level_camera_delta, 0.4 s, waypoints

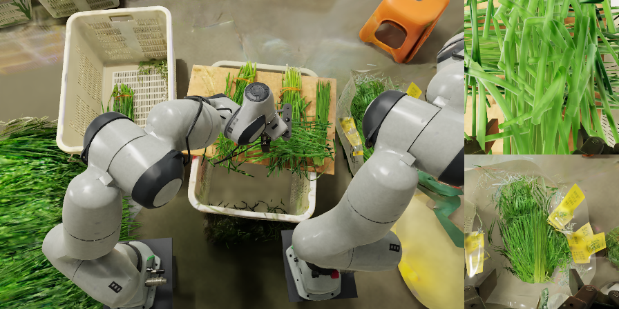R 698 988 538, -2 98 20, 100 0 6, 87. L 128 1134 449, 18 98 -1, -6 0 -100, 87. Camera 1526, 0 95 32, 100 0 0

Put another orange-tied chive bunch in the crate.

R500500500500500500499 L497500501501500501500
